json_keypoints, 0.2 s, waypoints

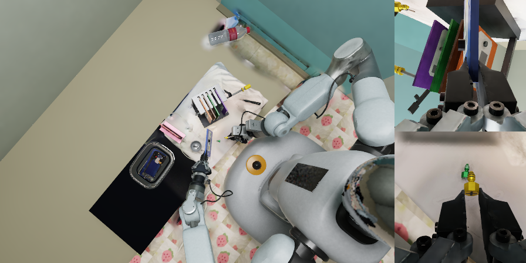R 288 -23 90, 36 43 -83, 62 -77 -13, 10. L 333 104 138, 36 -79 -50, 80 54 -26, 5. Camera 347 147 1286, 7 -8 -99, -78 -63 0
{"right": {"points": [244.9, -74.6, 189.7, 278.5, -11.8, 92.0, 296.9, -34.9, 88.0]}, "left": {"points": [289.9, 198.1, 197.9, 343.1, 110.5, 134.3, 323.2, 97.2, 140.8]}}

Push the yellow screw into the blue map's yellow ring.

{"right": {"points": [245.7, -52.0, 191.3, 282.7, 5.9, 92.4, 294.6, -9.9, 89.6]}, "left": {"points": [289.8, 198.2, 197.8, 341.2, 109.2, 134.9, 325.1, 98.5, 140.2]}}
